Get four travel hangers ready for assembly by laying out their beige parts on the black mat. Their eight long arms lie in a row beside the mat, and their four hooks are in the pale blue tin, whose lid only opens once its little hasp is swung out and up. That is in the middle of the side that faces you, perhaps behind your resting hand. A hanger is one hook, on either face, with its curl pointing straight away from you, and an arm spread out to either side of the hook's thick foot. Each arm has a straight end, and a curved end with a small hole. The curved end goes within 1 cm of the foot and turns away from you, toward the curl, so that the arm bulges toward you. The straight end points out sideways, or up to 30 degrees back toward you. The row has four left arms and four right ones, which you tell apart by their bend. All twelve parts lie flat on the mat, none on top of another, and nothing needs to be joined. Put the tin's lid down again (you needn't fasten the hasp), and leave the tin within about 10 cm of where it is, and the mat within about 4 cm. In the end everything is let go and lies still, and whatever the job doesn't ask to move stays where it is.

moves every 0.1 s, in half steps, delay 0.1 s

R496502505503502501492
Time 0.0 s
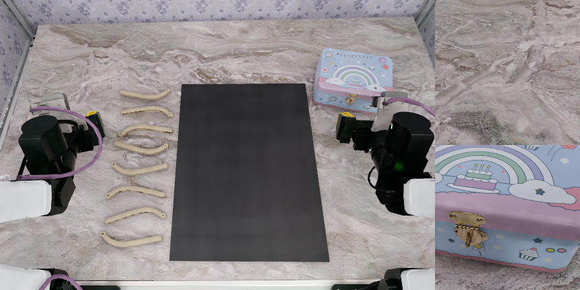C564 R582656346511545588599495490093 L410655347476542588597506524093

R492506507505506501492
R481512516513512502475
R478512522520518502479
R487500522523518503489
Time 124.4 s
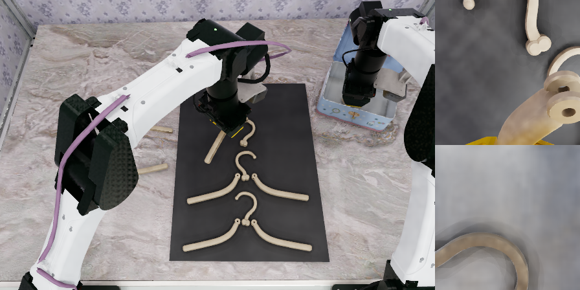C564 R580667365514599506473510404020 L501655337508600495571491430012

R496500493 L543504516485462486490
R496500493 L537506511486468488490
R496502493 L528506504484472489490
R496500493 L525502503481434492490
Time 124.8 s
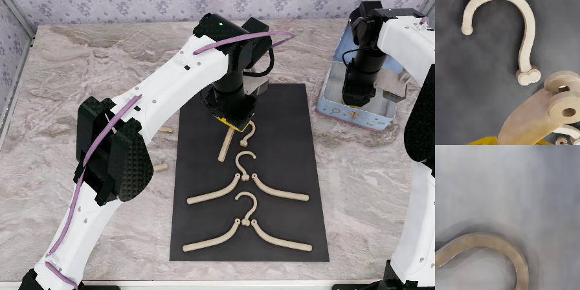C564 R580667365514599506472510405020 L506656340513599492580485442012

R497500495 L519502500477394500490
R498504497 L512502497471362506490
R501510497497500499500 L513502499469346507490
R501514497 L513502499474360507490
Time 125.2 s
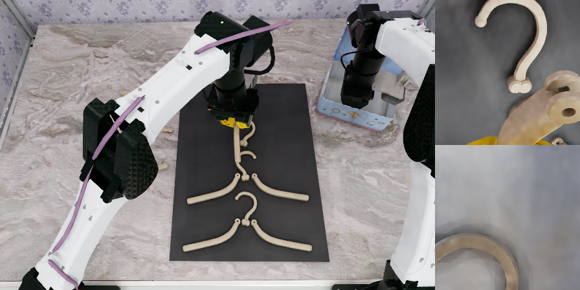C564 R580668363514599504471508405020 L507656340515598491597484484012

R501516502497500499500 L513502502477378504490
R502520499 L513504502479396503490
R502526499495500499500 L511504503480406502490
R502526499 L510504501486430499490
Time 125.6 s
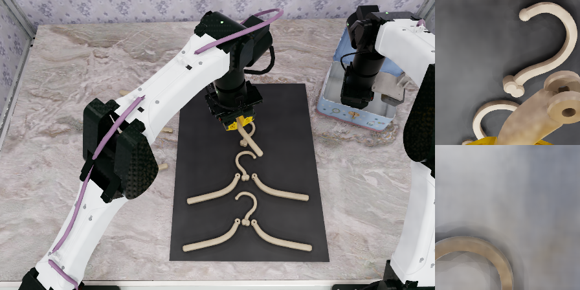C564 R580669363514599504471508405020 L507656339515598491591490540012

R502530499495500499500 L510504501482410501490
R502528499 L510504501478384506490
R502522499 L515496505485402502490
R501520502 L517492509492434498490
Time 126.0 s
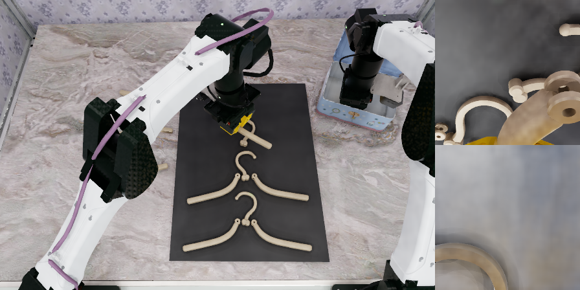C564 R580671362514599502471506405020 L507657338514598489562500578012

R501518502 L517492509497464495490
R501518502 L517492509498478492490
R501518502 L516492507499486491490
R502516503 L516492507500490493490
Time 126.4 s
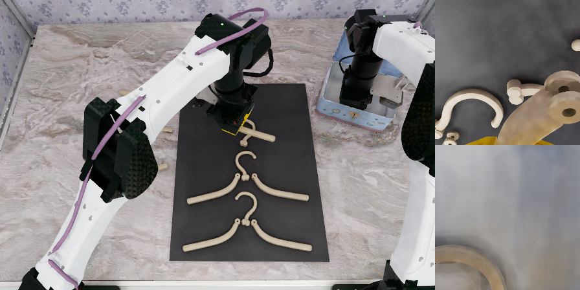C564 R580671362514599502471506404020 L507657338514598489552503586012

R502512503 L514492508502494492490
R502504503 L512494509503498493490
R502502503 L509500507
R502502503 L506500506
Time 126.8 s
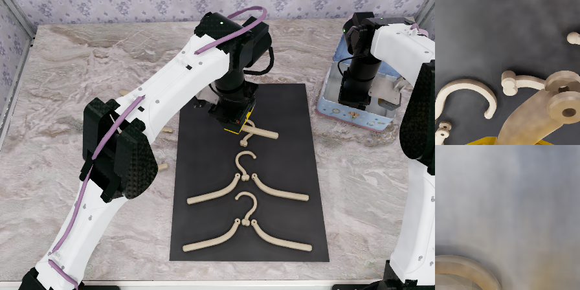C564 R579673362514599501471505404020 L508656339517598489549502587012

R502502503 L503500505
R502500503 L502504503
L498506501
R502502503 L498506501
